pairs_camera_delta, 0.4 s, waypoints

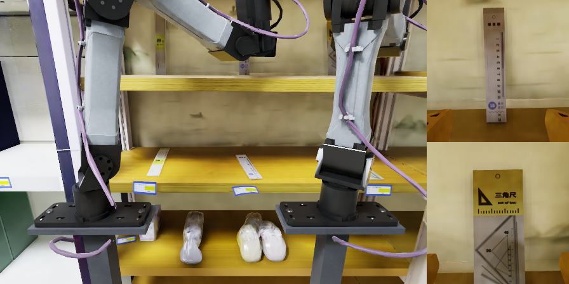R 419 -307 737, 1 -40 92, 100 1 -1, 92. L 109 -286 711, 2 -37 93, 100 3 -1, 70. Camera 293, 0 -96 -29

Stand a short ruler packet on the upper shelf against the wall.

R: position x=+0 y=+0 z=+0 rotation rx=+0.0 ry=+0.1 rz=-0.1 grip=+1 | L: position x=-8 y=-8 z=-13 rotation rx=+0.8 ry=-0.2 rz=-1.1 grip=-1
